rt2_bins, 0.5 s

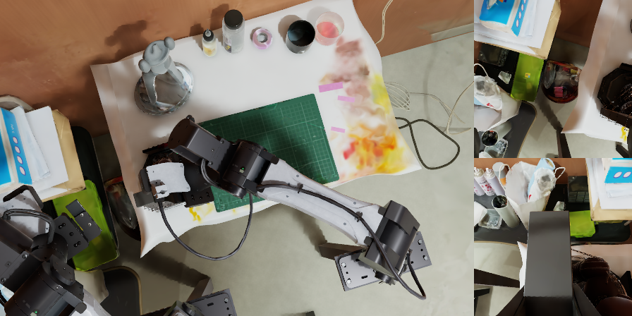R 271 184 215, -5 72 -69, 100 3 -4, 27. L 254 369 321, 45 14 -88, 31 -95 1, 98. Camera 162 79 1157, 14 -5 -99, -28 -96 1

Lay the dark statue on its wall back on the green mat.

0 128 127 131 126 129 128 255 128 128 128 128 128 128 0
